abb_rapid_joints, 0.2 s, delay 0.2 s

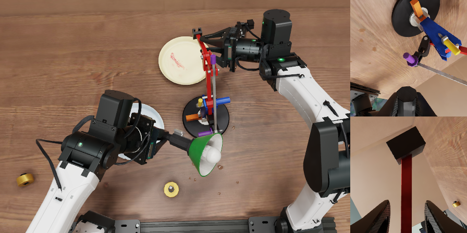R joints 8 110 77 5 -62 88, 462 -36 240, 29 93 -22, -43 -8 -90, 33. L joints -22 64 56 -49 29 -95, 227 74 218, 25 -62 -74, 83 -25 49, 16. Camera 36 40 917, 32 1 -95, -2 -100 -1
T_ROB_R: MoveAbsJ [7.8,110.2,77.2,5.1,-61.8,88.2], vmax, fine, tool0;
T_ROB_R: g_MoveTo 33.1;
T_ROB_L: MoveAbsJ [-22.1,64.3,55.5,-49.5,28.7,-94.8], vmax, fine, tool0;
T_ROB_L: g_MoveTo 16.0;

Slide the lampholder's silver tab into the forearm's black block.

T_ROB_R: MoveAbsJ [7.8,110.2,77.3,5.1,-61.5,88.4], vmax, fine, tool0;
T_ROB_R: g_MoveTo 0.0;
T_ROB_L: g_MoveTo 0.0;
